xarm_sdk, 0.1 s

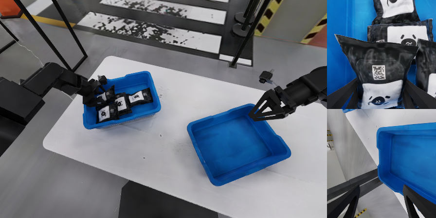R 417 -256 202, -24 72 -65, 20 -62 -76, 67. L 596 296 35, 12 -49 -86, -97 -23 0, 60. Base. Camera 217 24 600, 50 0 -87, 0 -100 0
right.set_servo_cartesian([417.2, -256.1, 201.5, -130.9, 0.4, 18.5])
right.set_gripper_position(568)
left.set_servo_cartesian([596.0, 296.1, 34.5, -179.9, -30.4, -76.5])
left.set_gripper_position(508)
base.move(0.0, 0.0, 0.0)

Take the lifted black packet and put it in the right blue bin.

right.set_servo_cartesian([422.7, -242.7, 201.0, -130.4, 0.2, 18.3])
right.set_gripper_position(576)
left.set_servo_cartesian([598.6, 289.9, 45.1, -180.0, -30.0, -76.2])
left.set_gripper_position(259)
base.move(-0.1, -0.1, 0.0)
